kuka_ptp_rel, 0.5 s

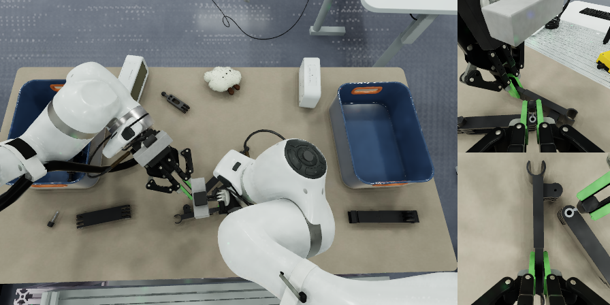R joints 40 10 1 -131 34 145 -84, 394 -11 27, -8 36 -93, 98 17 -1, 12. L joints -5 30 -12 -103 -48 91 140, 426 70 81, -65 -64 -41, -70 71 0, 12. Camera 300 3 717, 33 -4 -94, -2 -100 3

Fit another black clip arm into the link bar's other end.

R: PTP_REL {A1 -0.50, A2 -0.02, A3 0.00, A4 -0.59, A5 -1.62, A6 0.72, A7 1.04}
R: GRIP(0.1)
L: PTP_REL {A1 0.05, A2 0.01, A3 -0.05, A4 0.04, A5 0.03, A6 0.02, A7 -0.04}
L: GRIP(0.0)
